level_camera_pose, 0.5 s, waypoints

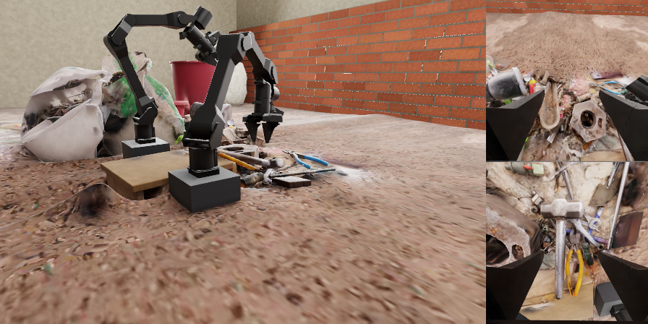R 62 229 1125, -4 98 -18, 48 -13 -87, 86. L -85 -36 1382, 64 64 43, 57 -1 -82, 86. Camera 480, 0 27 96, 100 0 0
R516557531496598482548487413086 L479491595564564543557499418086

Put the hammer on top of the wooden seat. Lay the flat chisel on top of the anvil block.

R514562533496598480545484412086
